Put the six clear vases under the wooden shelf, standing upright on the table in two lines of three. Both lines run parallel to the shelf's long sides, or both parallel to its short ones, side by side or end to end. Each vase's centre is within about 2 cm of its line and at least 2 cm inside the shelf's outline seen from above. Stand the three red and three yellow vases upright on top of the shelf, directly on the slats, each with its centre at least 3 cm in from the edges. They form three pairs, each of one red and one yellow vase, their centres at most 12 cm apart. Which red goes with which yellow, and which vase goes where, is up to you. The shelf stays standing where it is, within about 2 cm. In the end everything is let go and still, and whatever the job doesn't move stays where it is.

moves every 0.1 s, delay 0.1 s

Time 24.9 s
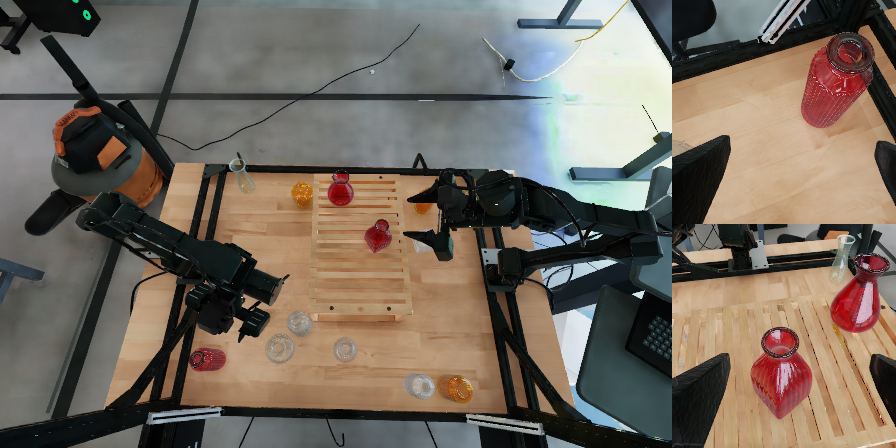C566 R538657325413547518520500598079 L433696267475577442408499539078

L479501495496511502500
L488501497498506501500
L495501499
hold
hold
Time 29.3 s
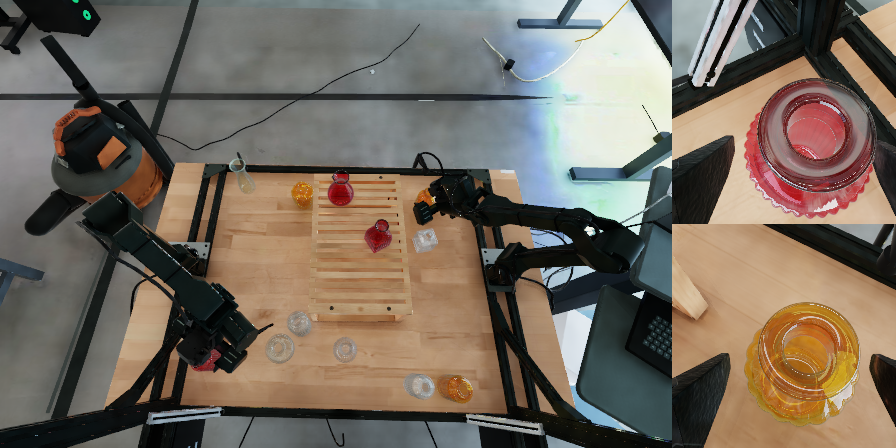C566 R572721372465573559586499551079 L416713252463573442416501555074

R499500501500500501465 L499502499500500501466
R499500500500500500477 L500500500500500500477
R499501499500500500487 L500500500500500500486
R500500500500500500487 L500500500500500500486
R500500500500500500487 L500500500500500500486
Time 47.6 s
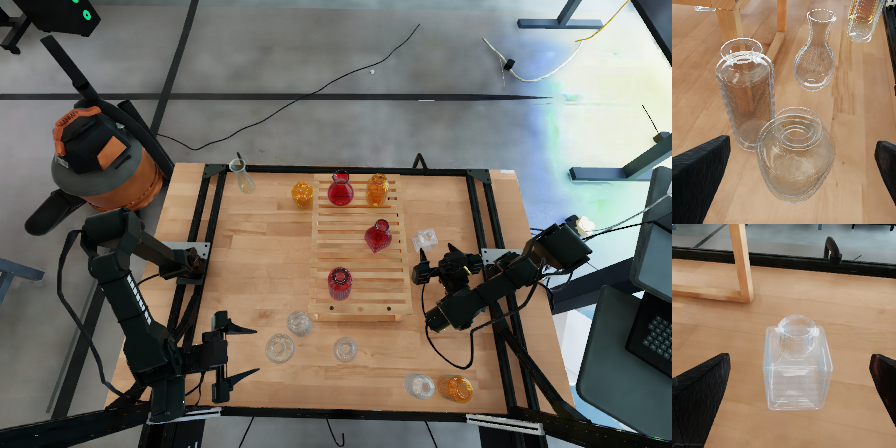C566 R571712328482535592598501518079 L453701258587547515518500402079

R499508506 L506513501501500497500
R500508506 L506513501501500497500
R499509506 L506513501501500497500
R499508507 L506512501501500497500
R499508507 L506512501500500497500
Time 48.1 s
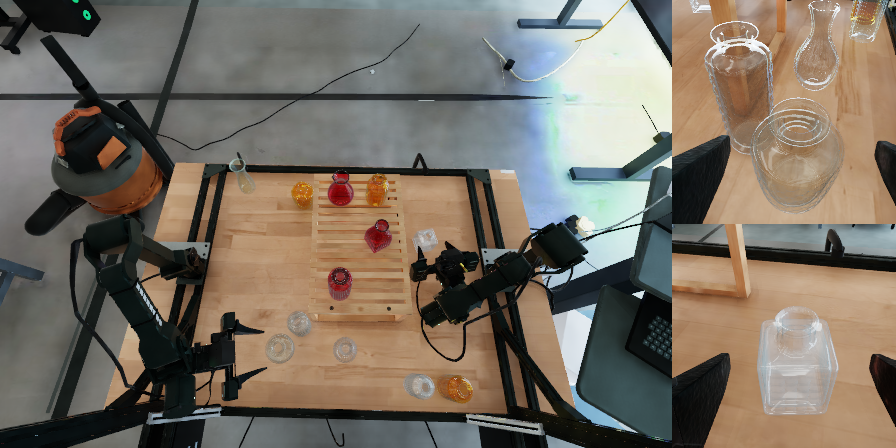C566 R570716331482535592598501519079 L456707258589543516517500402079

R499508506 L506513502500499497500
R499508506 L506514502501499497500
R498508506 L506513501501500497500
R499508506 L507512501
R499508506 L506513501500500497500
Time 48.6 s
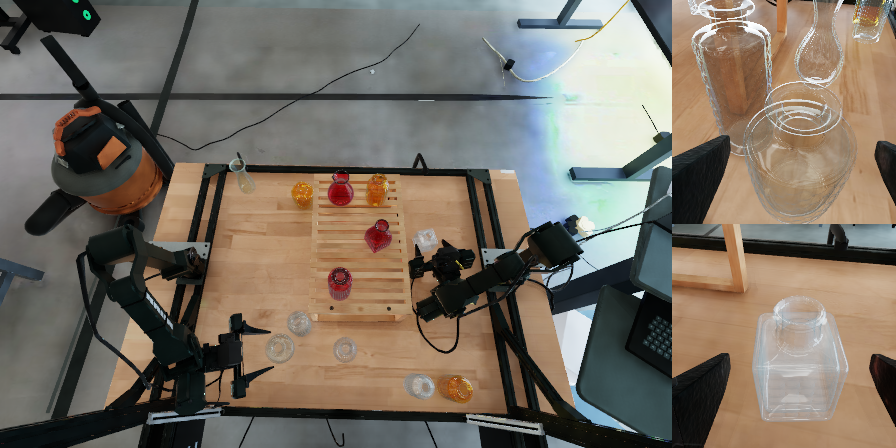C566 R570720334482535592598500519079 L459713259591538516518500402079

R499508506 L506513501501500497500
R499508506 L506513501501500497500
R499508506 L506513501500500497500
R499508507 L506513502500500497500
R499508507 L506512501500500497500
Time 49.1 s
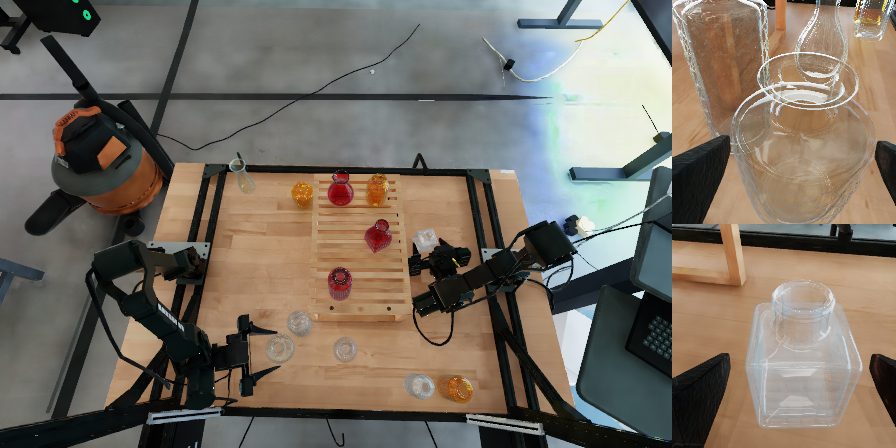C566 R569724337482535592598500519079 L462719259593534517518500402079

R499508506 L506512501501500497500
R499507505 L505512501
R499505504 L505511501501500498500
R499503503 L504508501
R500503502501500500500 L503506501500500498500
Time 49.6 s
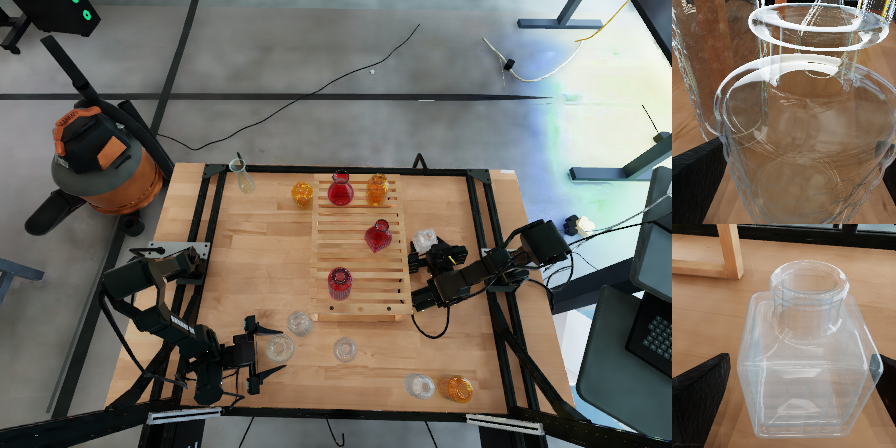C566 R569727339482536592598500519079 L465725259594530517518500402079

R500502501501500501461 L502503501500500499474
R500500501500500501461 L501501500500500500474
R500500500500500500474 L500500500500500500483
R500500500500500500487 L499500501500500500483
R500500500500500500487 L499501500500500500483
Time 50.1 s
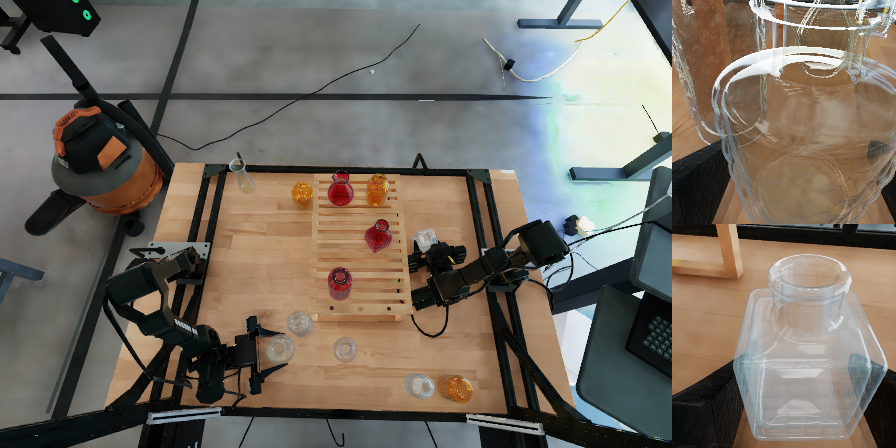C566 R569728340482535592598500519055 L466727259594528517518499402071

R500500500500500500486
R501498500 L500497501
R500496500 L500493501
R500493500 L499487501500505500490
R500490501500498500490 L498482500500510500490
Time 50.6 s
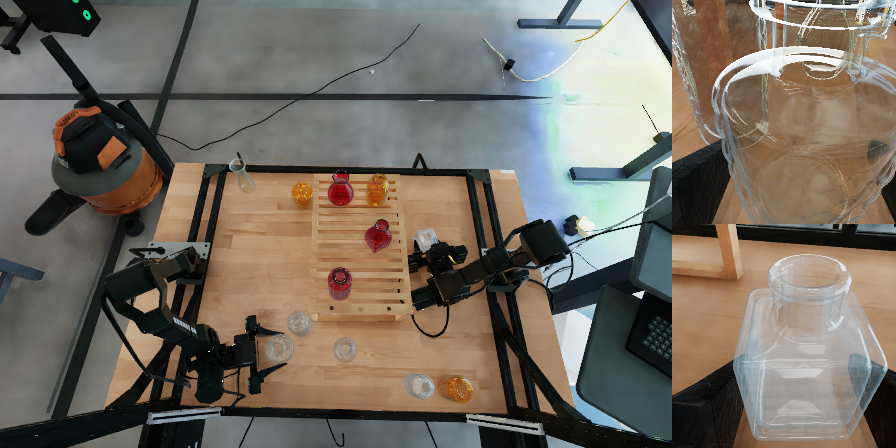C566 R569727340482535592598500519055 L465725260594529516517500401071

R498488501500495500490 L494480501501514499490
R497487502501493500490 L491478501501515499490
R498492501501496500490 L493487501500509500490
R500497501 L497495500500503500490
L500499501
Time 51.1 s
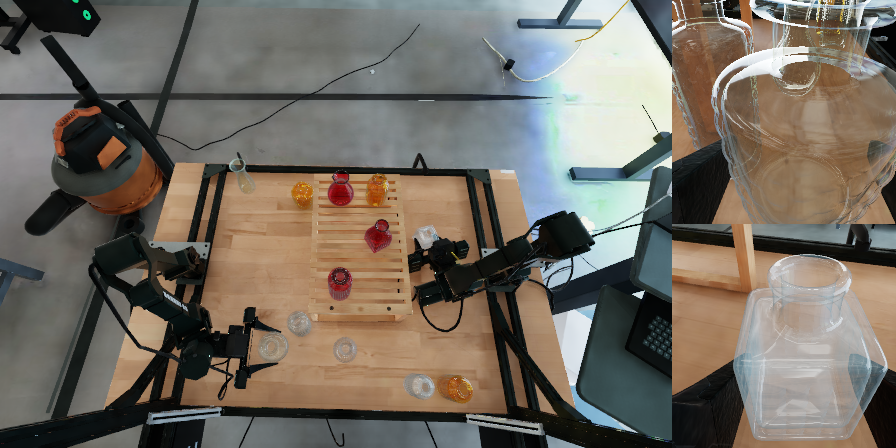C566 R568723340476535591597500526055 L463717260596529498498501400071

hold
hold
hold
hold
R498498501500498500490 L498495501500503500490
R496497502500496500490 L495490502500507500490
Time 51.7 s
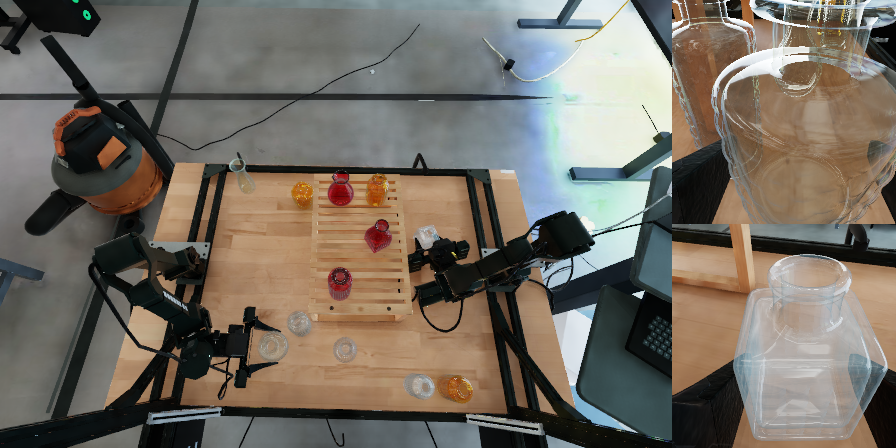C566 R568723340476535591597500526055 L463717260596529499498501400071

R495496502500494500490 L492489503500508500490
R495495502500494500490 L492489503500508500490
R495496503500495500490 L493489504500508500490
R494496503500495500490 L493489505500509500490
R493496503500495500490 L493489506500509499490
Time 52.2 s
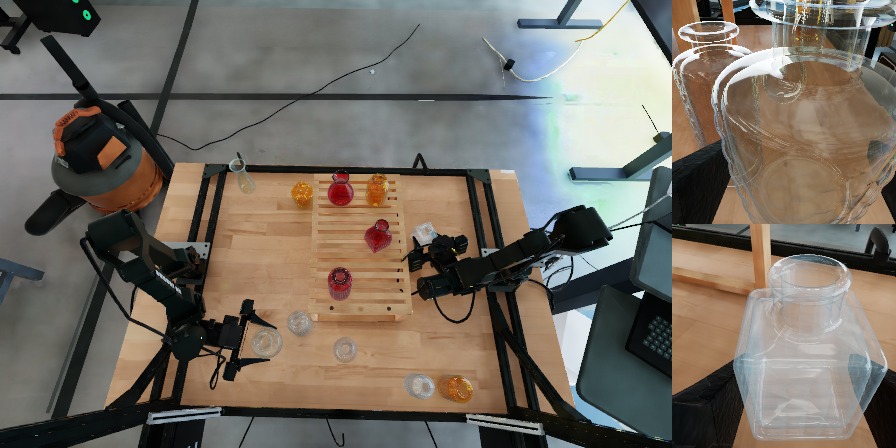C566 R565721342468535588594499535055 L459711262595529485484500401071

R493497503500495500490 L494489507500508499490
R493497504500495500490 L495491509501508500490
R493497504500494500490 L496490509501508500490
R493497504501494500490 L497492510501508500490
R492497504501494500490 L498492510500508500490
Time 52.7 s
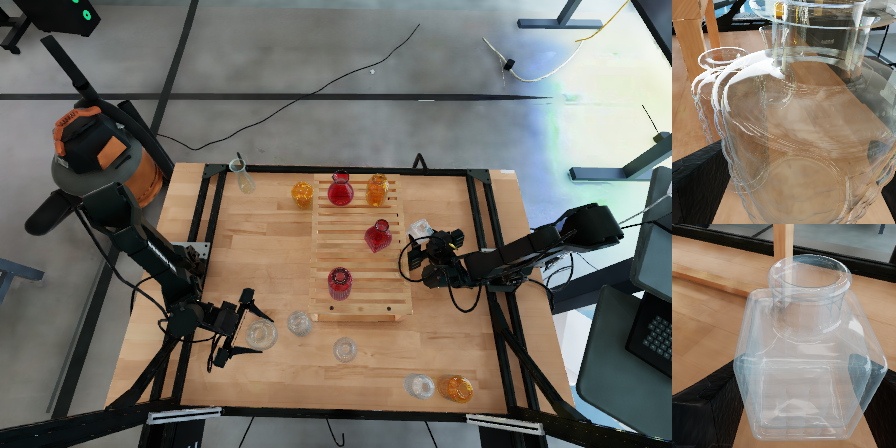C566 R562720343459535584590499544055 L457707266591529472471501404071

R492498504500495500490 L499493511500508500490
R492498504500494500490 L500494512500507500490
R492498504500494500490 L501495512500507499490
R492498504500494500490 L501496513501507499490
R492499504500494499490 L502496513501506500490
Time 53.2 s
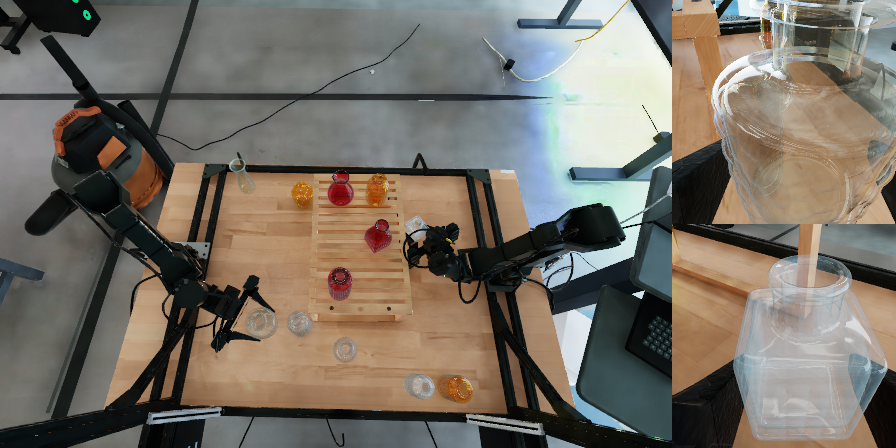C566 R558719345451535580585499553055 L457704272587529461459500409071

R492499504500494500490 L502497512500506500490
R492499504501493500490 L503499512500506500490
R493499505501493500490 L503499512500505500490
R492498504500492500490 L504499513501505500490
R492499504500492500490 L504500513501505500490
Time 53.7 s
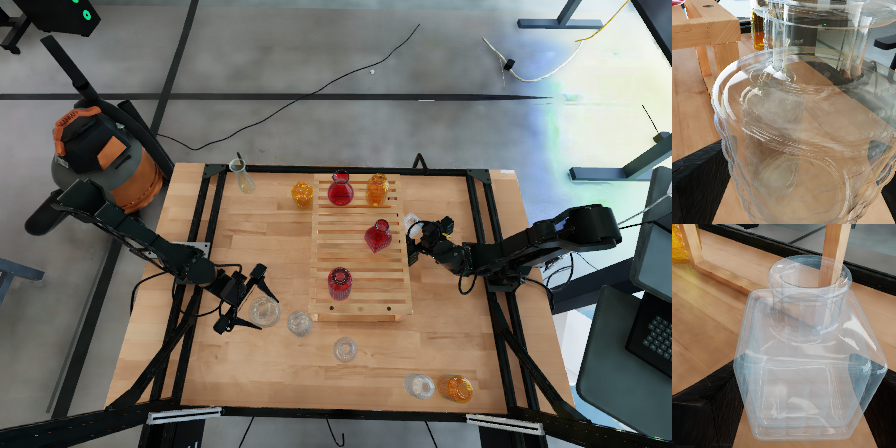C566 R554718347443535575579499561055 L458703278583530453451500413071

R492499504500492500490 L505501512500505499490
R492499504500492501490 L505502512500504499490
R492500504501491500490 L505503512500503500490
R492500504501490500490 L505504512500503500490
R493500505500489500490 L505504511500503500490
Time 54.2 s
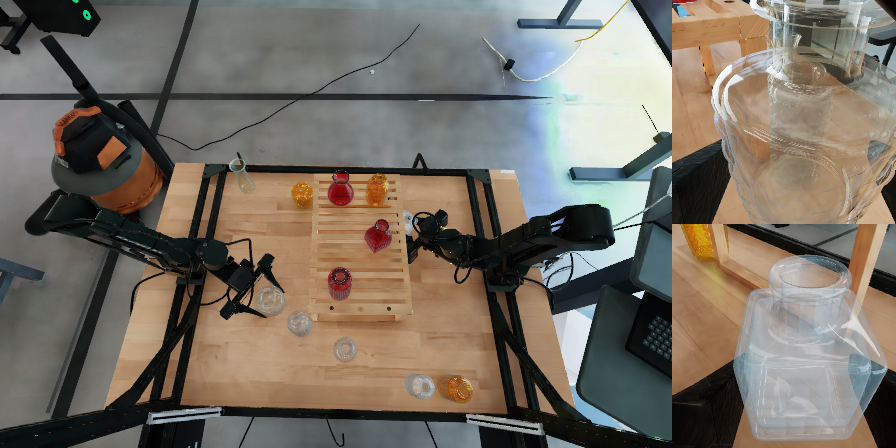C566 R551718349434535566570499571055 L460704284580530448446500416071

R494502505500489500490 L506504512500503499490
R495502504501489500490 L506505511501503500490
R495501503501488500490 L506504511
R496502502500488500490 L506505511500502500490
R497502502500488500490 L506506511
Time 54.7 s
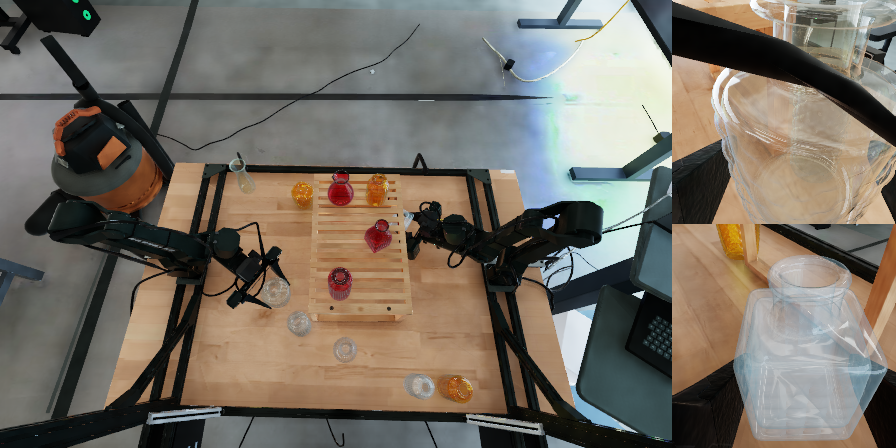C566 R548719352423535553556499583055 L463706290578530445442500418071

R499503500500488500490 L506506510500502499490
R501503501500488500490 L506506510
R502503500501488500490 L506506511
R503505499501489500490 L506507511500501500490
R504504498501489500490 L506507510
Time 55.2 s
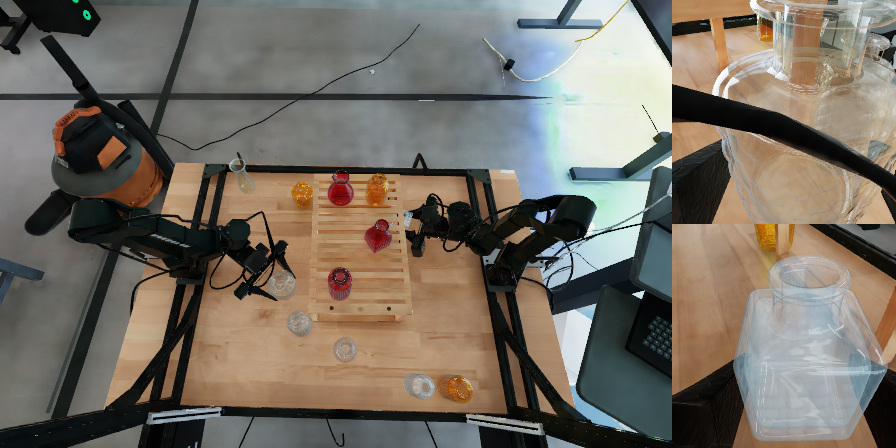C566 R548721352413536534537500593055 L466710296577529443441499420071

R506504497500490500490 L506507509
R506504497500491500490 L506508509
R507505497500492500490 L506508510500501499490
R506504497501493500490 L507507510
R506505496500494500490 L507508509
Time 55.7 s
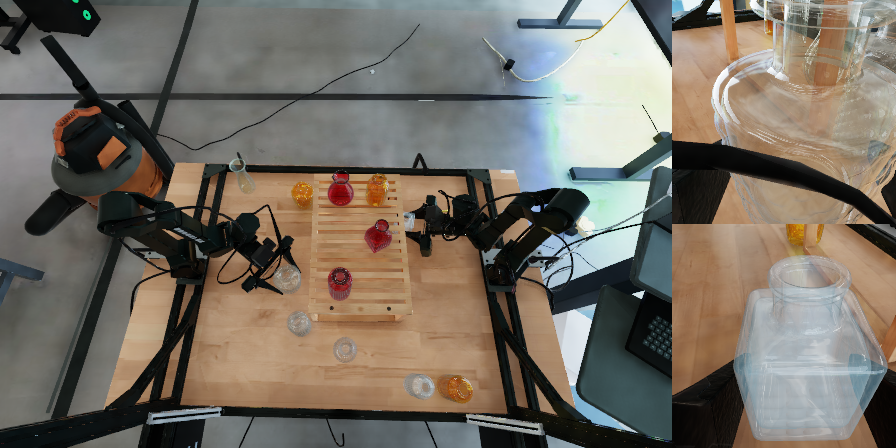C566 R551723351409535521522501598055 L469714301576529442440499420071

R502505497 L507509509
R498505498500500500490 L507508509
R494503500500503500490 L507508509501499500490
R492501501500504500490 L507509508
R491500502 L508509508500498500490
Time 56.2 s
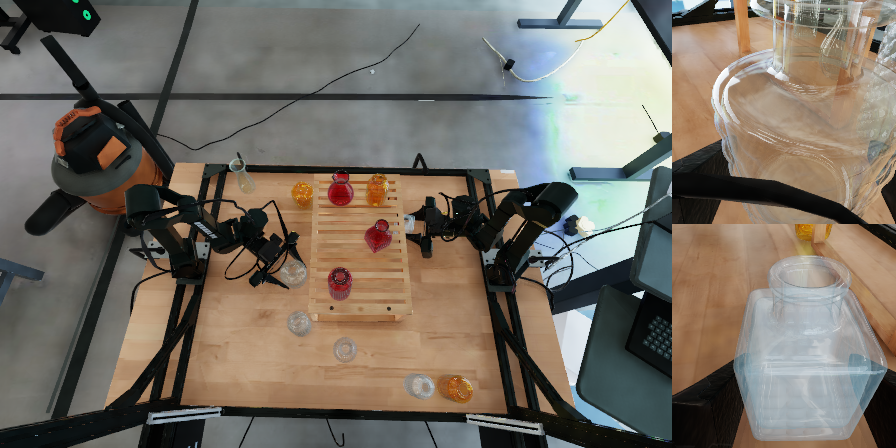C566 R551725350408535518520500598055 L472717305577529442440499420071

R491500502 L509508508
R492500503 L509508507500497500490
R491499503 L510509506500496500490
R491499502 L511508503500495499490
R491500501 L513506501499494499490
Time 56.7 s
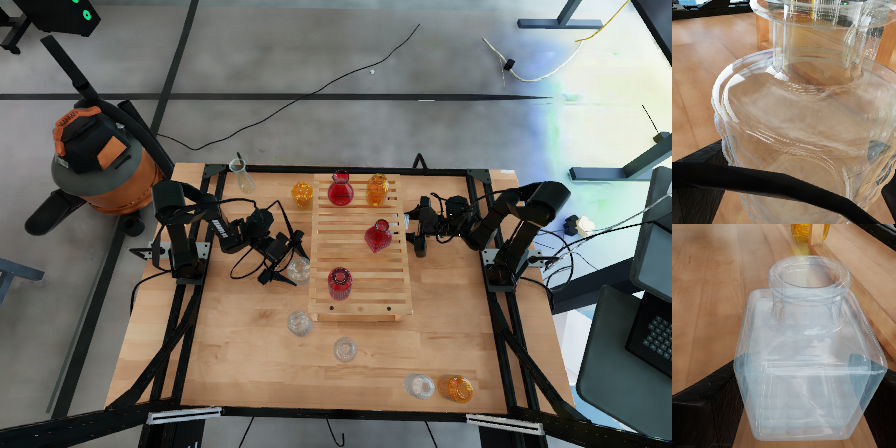C566 R546725351409536520522500598055 L477722309580529447445500417071

R491501502 L513504498499495500490
R491500502 L513502495500496500490
R491499502 L512501493
R491500502 L513499492
R492500502 L513499492
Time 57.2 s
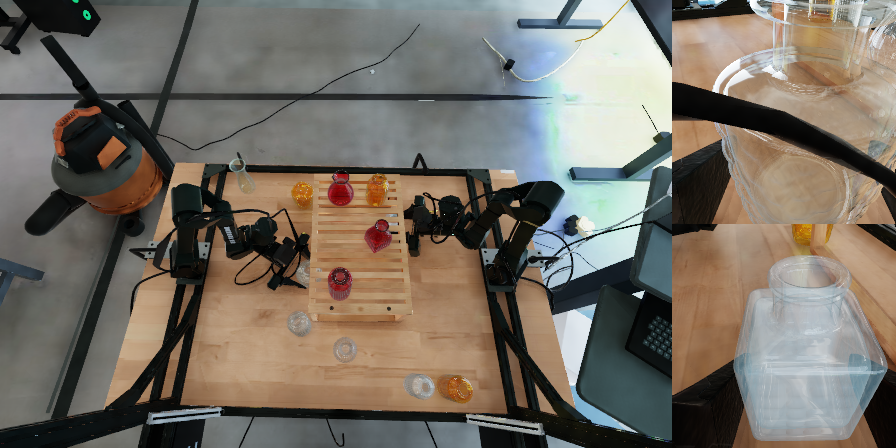C566 R542726352409536520522500598055 L483724307583528452450501413071

R492500502 L512500493
R495500501 L507501496
R495500501 L507501496
R494500501 L508500495
R494499502 L508499495
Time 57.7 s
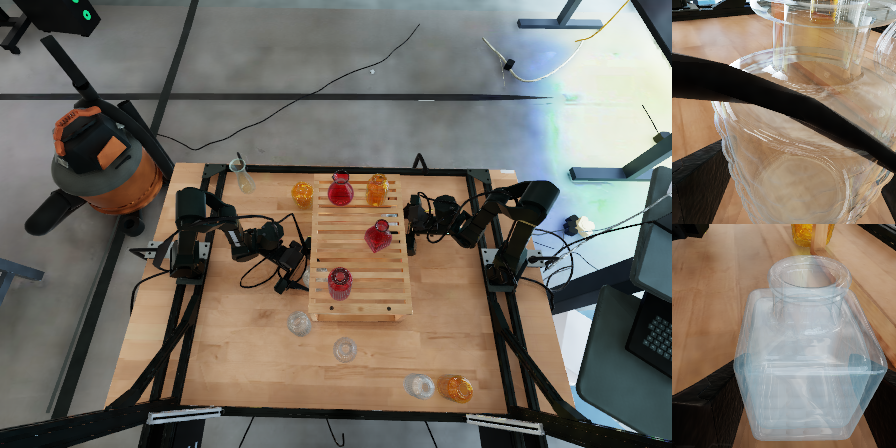C566 R539726353409536520522500598055 L488724305583529452450501413071

R495499501 L507500496
R495500501 L507501496
R495500501 L507500496
R495500501 L506501496
R497499501 L504500497
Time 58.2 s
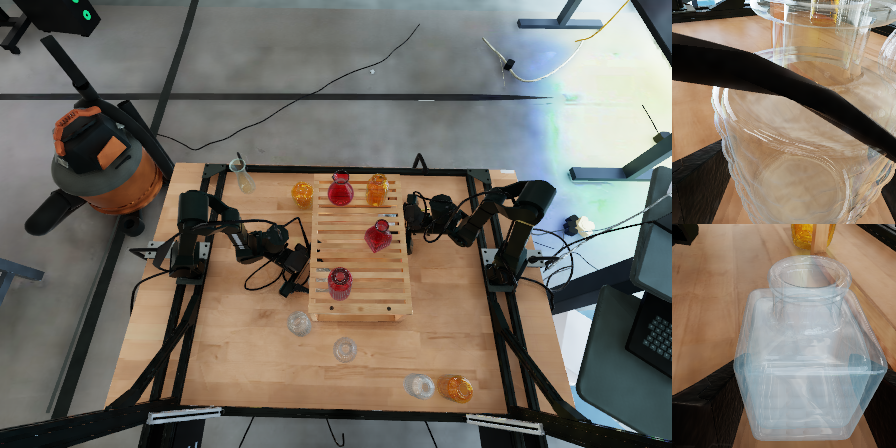C566 R537726353409536520522500598055 L491724303583529452450501413071

R498499501 L503500498
R498501500 L504500498
R497500501 L505500497
R497500501 L504500497
R497500500 L504500498
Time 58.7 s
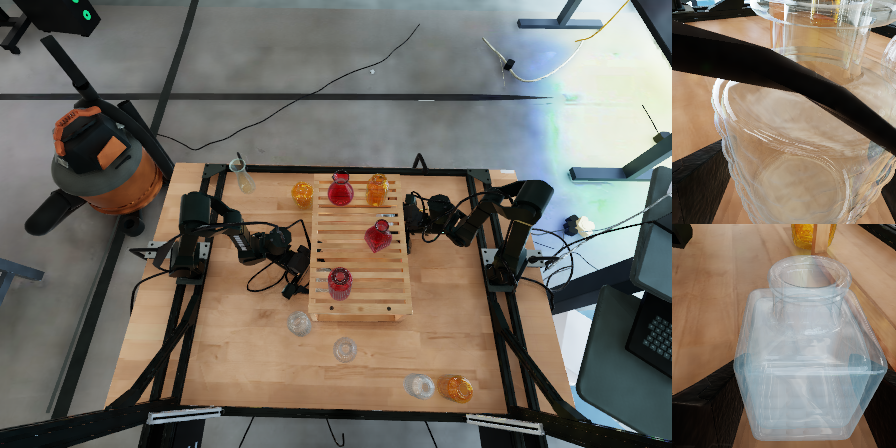C566 R536726353409536520522500598055 L493725302583529453450501413071

R498500501 L504500498
R498500500 L503500498
R498501501 L502502499
R498501500 L502503500
R498501501 L502503499
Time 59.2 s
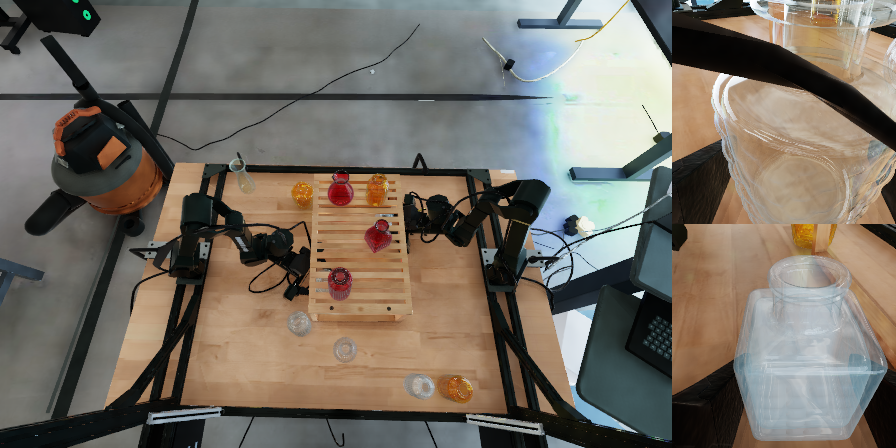C566 R535727354409536520522500598055 L494725301583529452450501413071

R499501500500500501490 L502503498
R499502500 L502503498
R498502500 L502503499
R499502501 L503502499
L502501499
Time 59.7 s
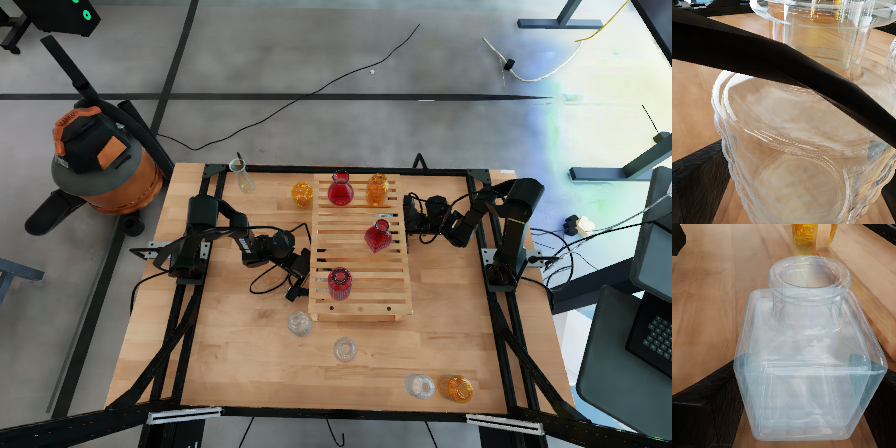C566 R534728354409536520522500598055 L495727300583529453450501413071

hold
hold
hold
R499500500500500500526 L500501500499500500514
R499500499500500500526 L500501500499500500510
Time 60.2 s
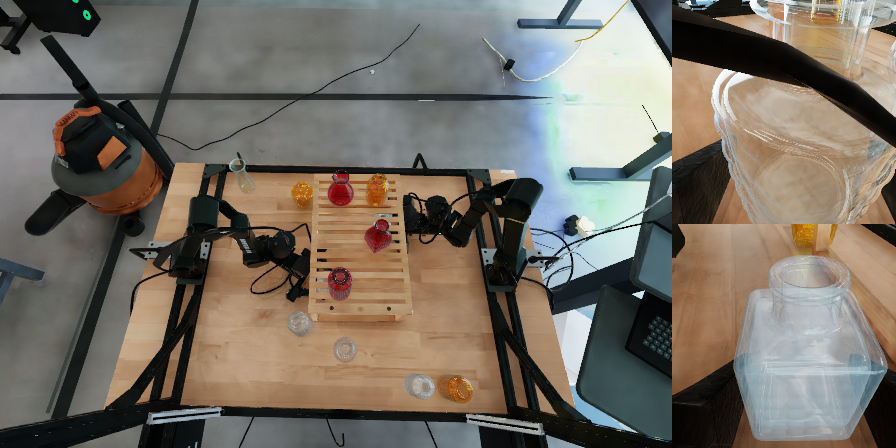C566 R534728354409535520522500598058 L496727300583528452450501413071

R500500500500500500519 L500500500499500500508
R501501500
hold
hold
hold
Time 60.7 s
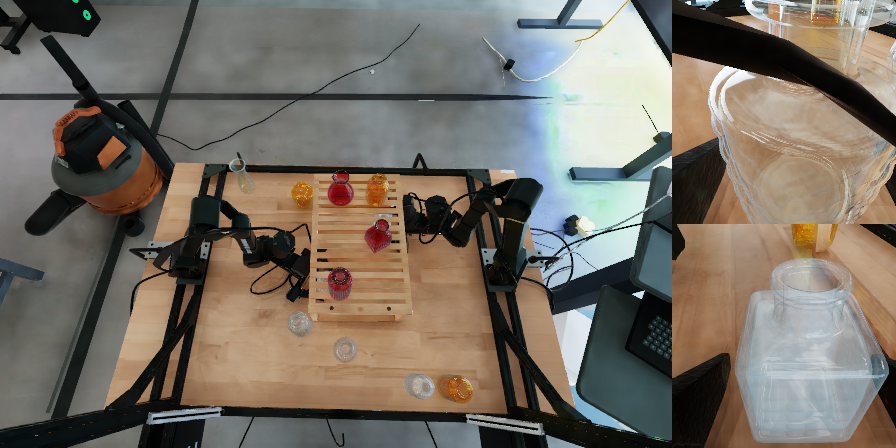C566 R534728354409535520522500598079 L496727300583528452450500413079

R507496498 L495496503
R512492497 L489493506
R521487495 L481487511
R527482494 L476483514
R530480492 L473481515501500501500
R530480491 L474480514
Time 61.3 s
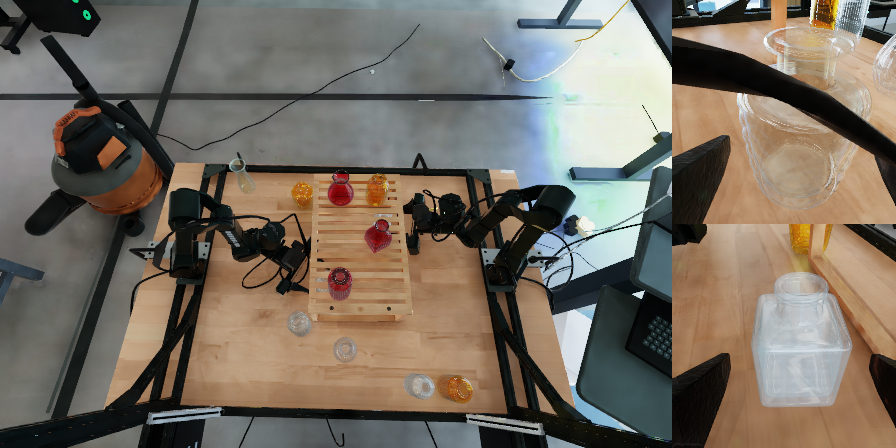C566 R543722352409535521522501597079 L488720305583528452450500413079

R525482490500500498500 L478484510
R520483490500500497500 L483485507
R515485489499499496500 L486487503
R513485490499499496500 L487488503
R510484489499499496500 L488489501
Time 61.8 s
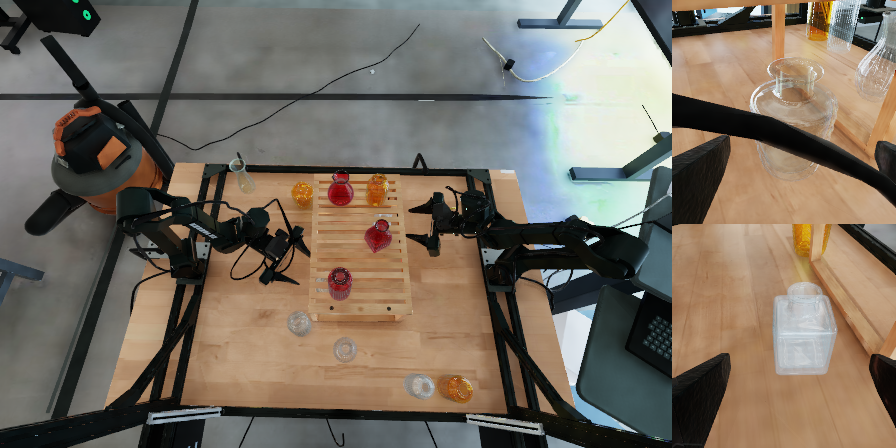C566 R554713347410539520522501598079 L479712309583528452450500413079

R509484488499499496500 L489488500
R508482485499499495500 L489487498
R508479483499499494500 L488486498500501500500
R506477478498499491500 L487483496
R505474476498499490500 L487481494
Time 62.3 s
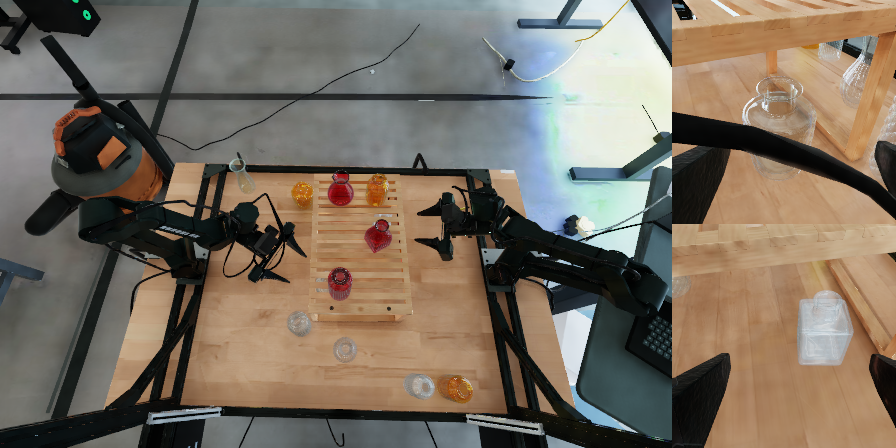C566 R558704340414547517519501598079 L473705308583528452450500414079

R502469470498498488500 L486477491500501500500
R500467467498498486500 L485474489
R497467464497497485500 L486474486499501500500
R496470466497498485500 L488475486
R495476472498498487500 L491479487
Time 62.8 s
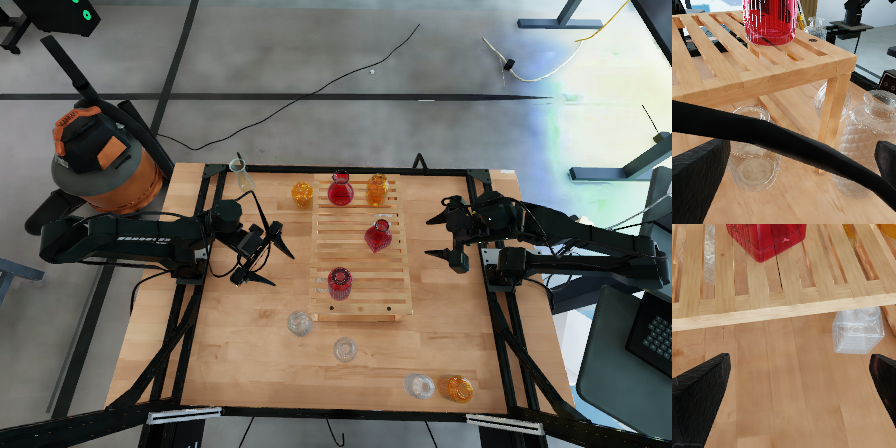C566 R558689326424564513516499599079 L467695304582528450448500414079

R495480478499499489500 L493483489500501499500
R497488489500499494500 L496491494
R499496496 L499496499
hold
hold
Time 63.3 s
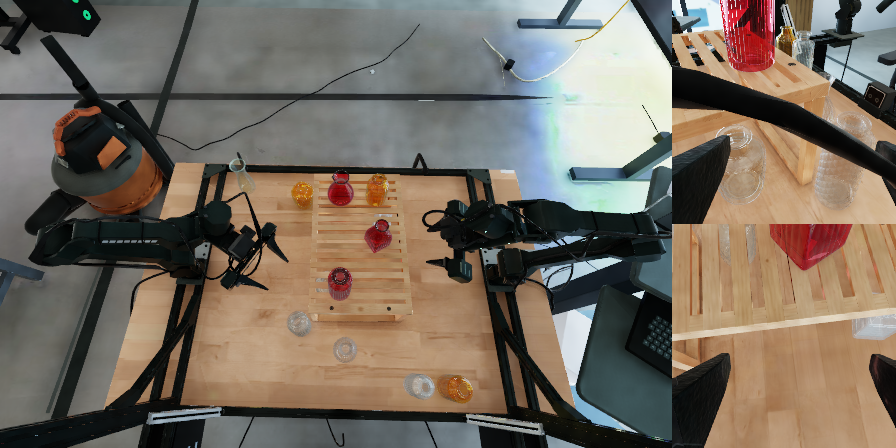C566 R556682317436576510514499599079 L464688299582527449447500415079

hold
L504502508500496501500
L514507532500485502500
L523513565500471504500
L522519595501459505500
L510523612500453506500
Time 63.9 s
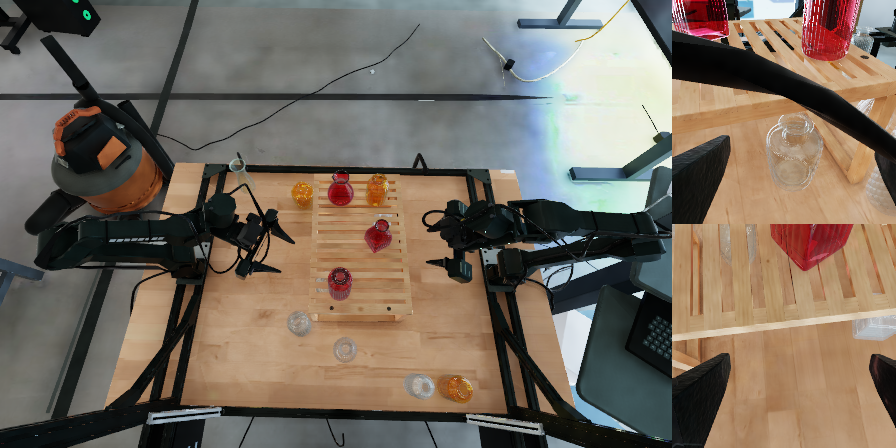C566 R556682317436576509514499599079 L470691317591530473472499404079

L494524616500451506500
L479523606500455505500
L472518584500463503500
L478512552499477502500
L490506520499491501500
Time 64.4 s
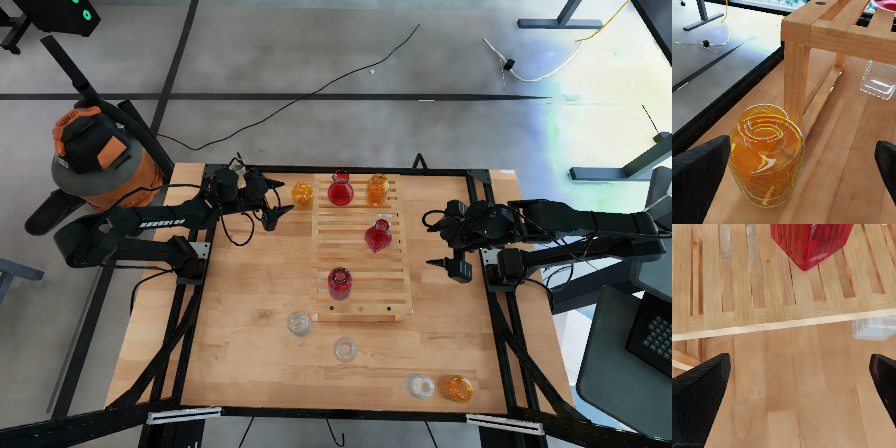C566 R556682317436576509514499599079 L464702366583538540544500410079

L498502504
hold
hold
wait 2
R499501496499499500500
R496502488499495499500
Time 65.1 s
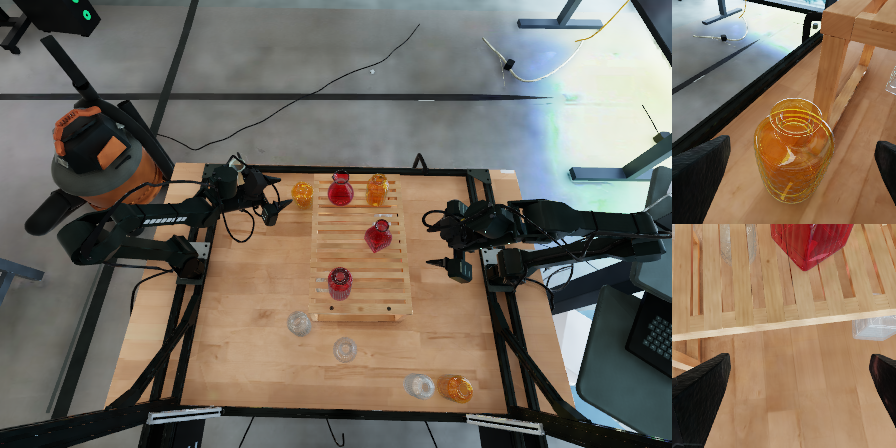C566 R556682317436576509514499599079 L463703369581539544548500412079

R493504475499490497500
R491506462500486496500
R492507450500481495500
R496509441500478494500
R502511434501476493500
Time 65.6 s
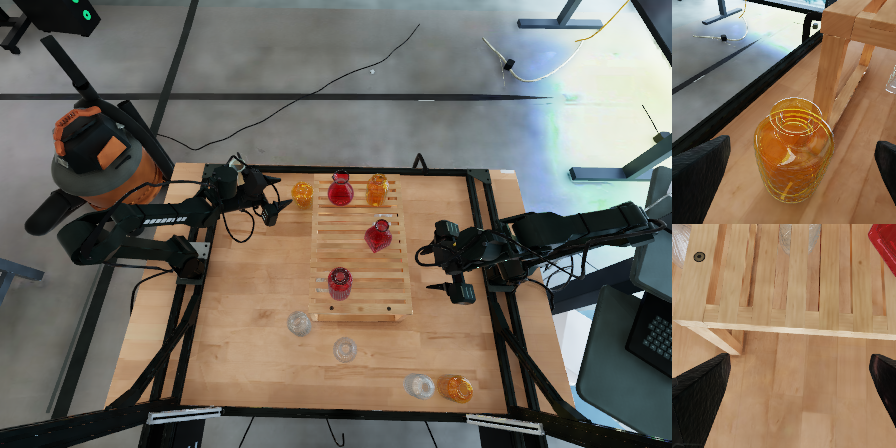C566 R553685300440580494490500600079 L463703369581539544548500412079

R509513427502474493500
R516513426502474493500
R524514428503474493500
R531515432503475494500
R536514439504477495500
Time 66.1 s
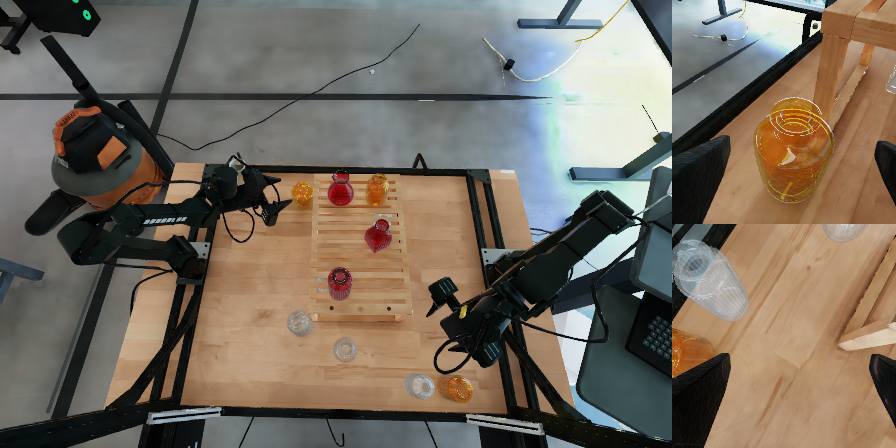C566 R558691268456586475452500588079 L463703369581539544548500412079

R537513448504480496500
R534511459503483497500
R527509471503487497500
R517505484502493498500
R507502494
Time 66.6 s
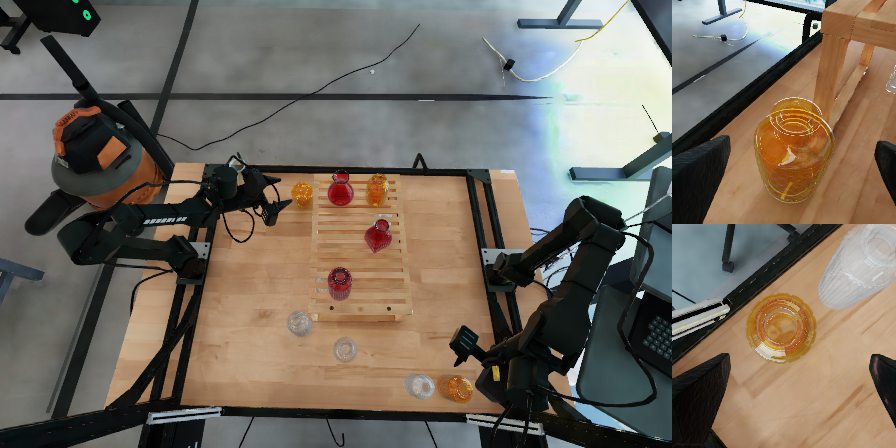C566 R576697243472591468425500566079 L463703369581539544548500412079

R502501499
hold
hold
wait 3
R499505498 L503502502500500500485
R497510496 L506504505500500500485
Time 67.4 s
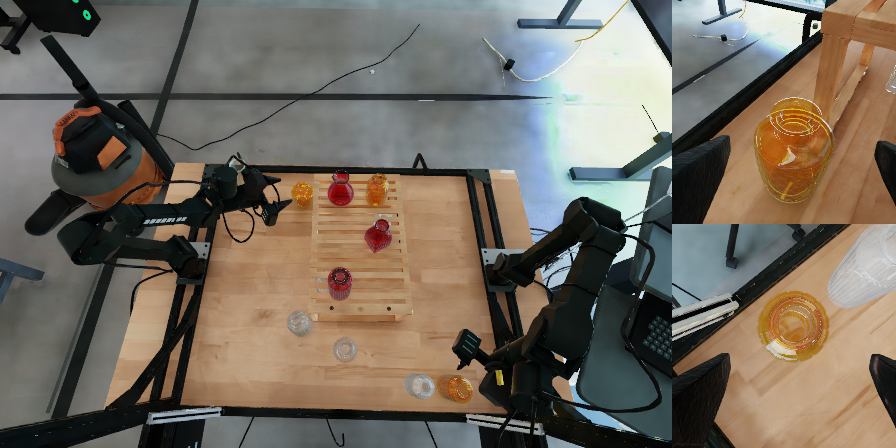C566 R577697242473591468424500565079 L463703369581539544548500412076

R497513496 L509504506501500500490
R497513496 L510504506
R497513497 L509505506
R497513496 L509505507
R497513496 L510505506
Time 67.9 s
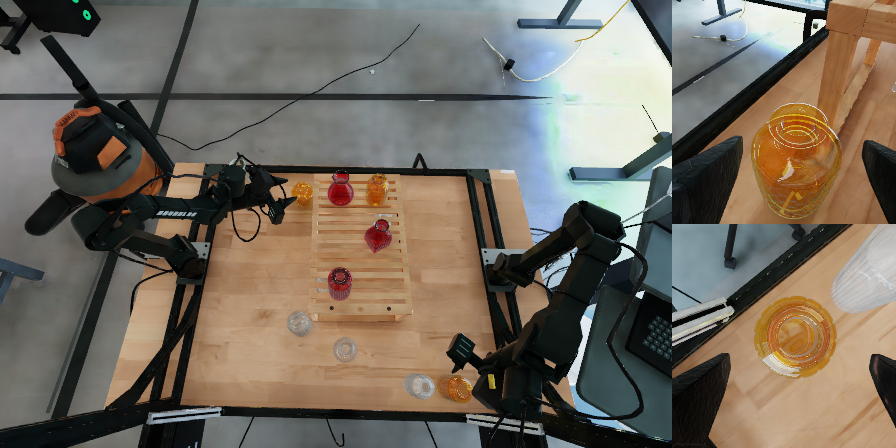C566 R575703240473591469424500565079 L467705372581539544547500412065

R497514496 L510505505
R497514496 L510506505
R497513497 L509505505
R499508498 L506502504
R499507498 L505502503
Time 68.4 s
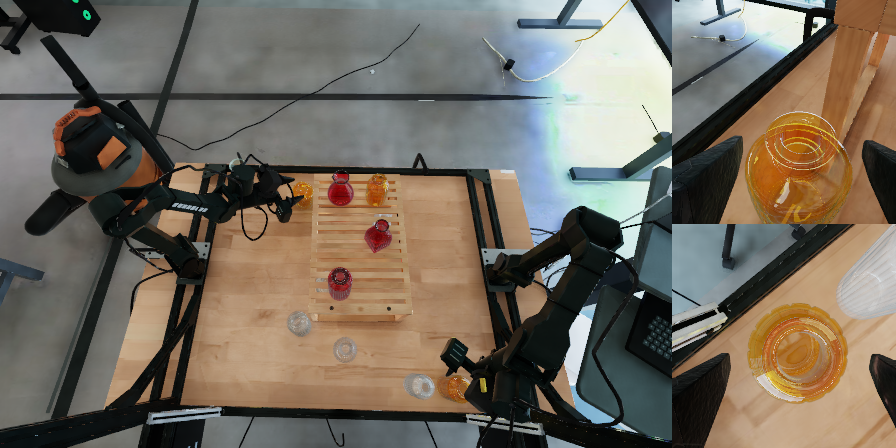C566 R574710238473591469424500565079 L471708374581539544547501412065

R499508497 L507503503
R498509498 L506503504
R498508498 L505503504
R498508498 L505503503
R499507498 L505502502
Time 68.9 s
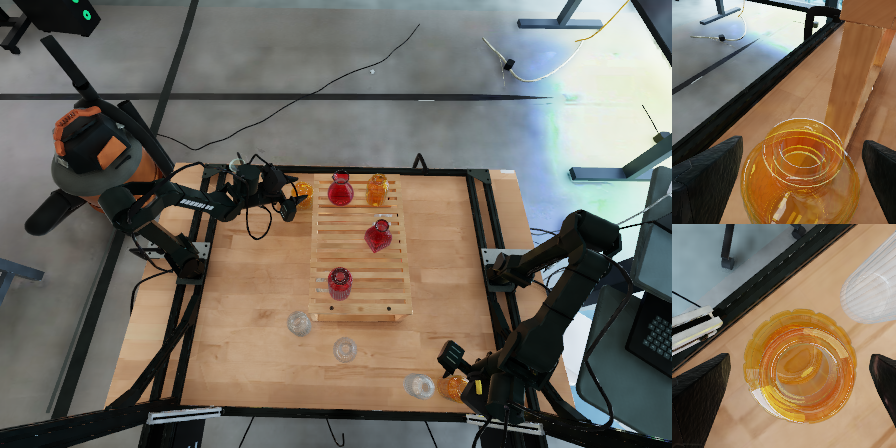C566 R573713237473591469424500565079 L474710376581539544547501412065

R499506499 L504501502
R499505499 L504502502
R500504499500499500467 L502501502500499499460
R500501500500499501467 L500501501500500499460
R500500500500500500479 L500500500500500500471
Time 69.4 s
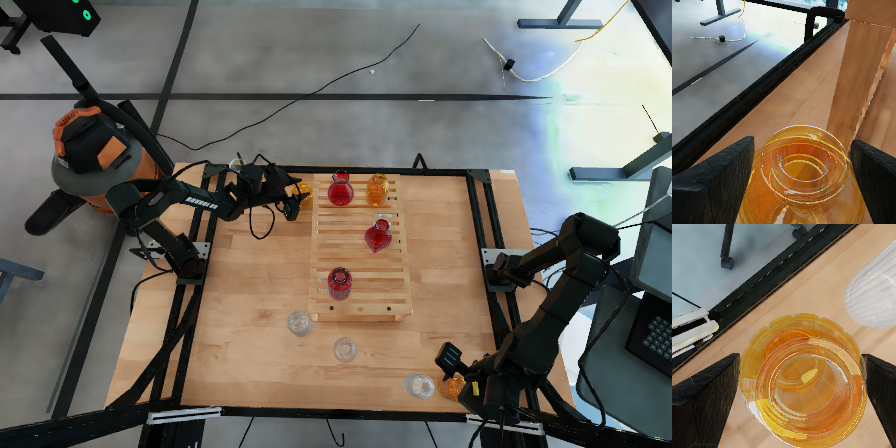C566 R572716237473591468424500565064 L476710377581538544548500412047

R500500500500500500486 L500501500500500500481
R500500500500500500486 L500501500500500500481
R500501500500500500486 L500501499499500500481
R501498500 L500497500
R501495501 L499494500
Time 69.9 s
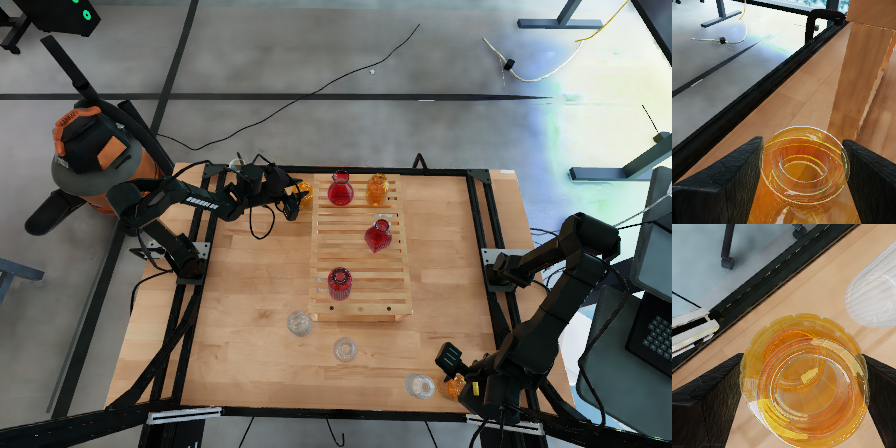C566 R573716237473591468424500565061 L476710377581538544548500412042

R500488501500502500490 L499488499
R498483502499505500490 L499483498
R499488501499503500490 L500488499
R500496501 L500495500
L500498500
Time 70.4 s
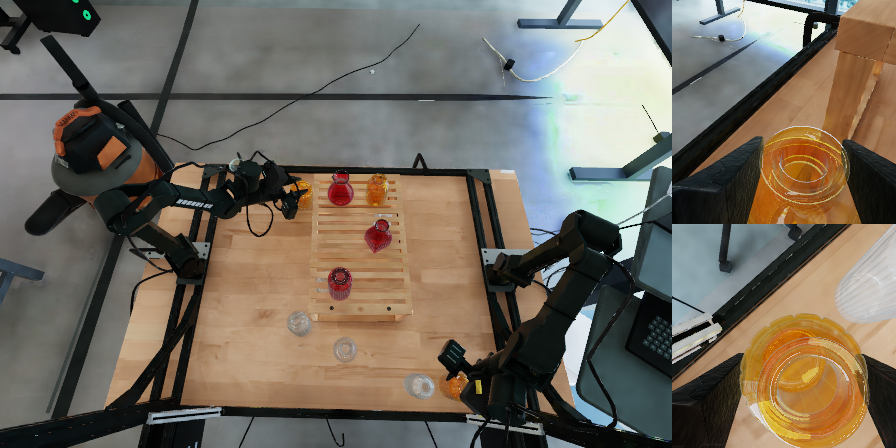C566 R572711237472591469427501568061 L475706376581539543547500412042

hold
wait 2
R499493502500502500490 L498493498
R498488505500504500490 L497487495
R495481510500506501490 L494481489
R493477515500507500490 L492476486500501500490
